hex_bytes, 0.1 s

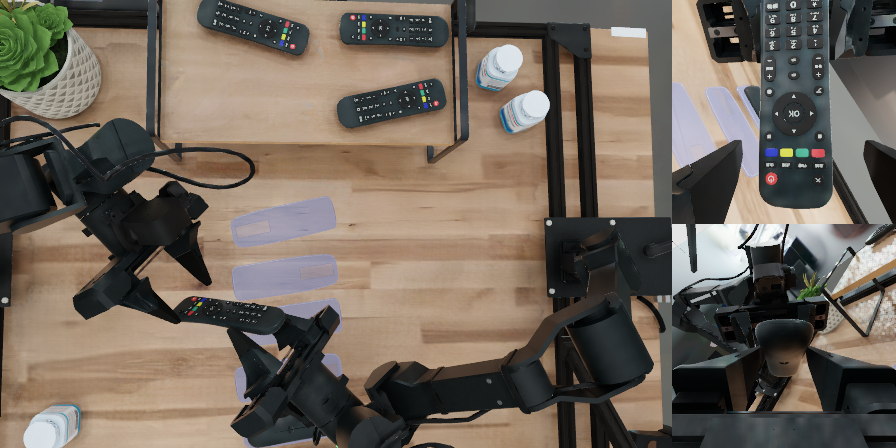R -48 646 -66, -71 -5 70, 46 72 52, 42. L -120 660 -36, 61 31 -73, -42 -65 -64, 62. Camera 851, 9 99 8, 100 -9 0

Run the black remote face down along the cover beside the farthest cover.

7F68287BF7B07F584CFFF7F17FF7F081D80080838A
